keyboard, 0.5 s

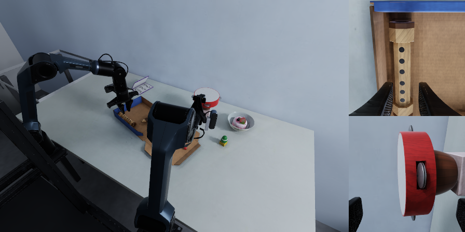R 123 512 637, 38 15 91, -6 99 -14, 91. L -252 583 690, -4 100 -1, 71 4 70, 25. Camera 657, 0 67 74, 100 0 0

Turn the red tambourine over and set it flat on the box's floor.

R> d11 f2 w26 q1 L> x1
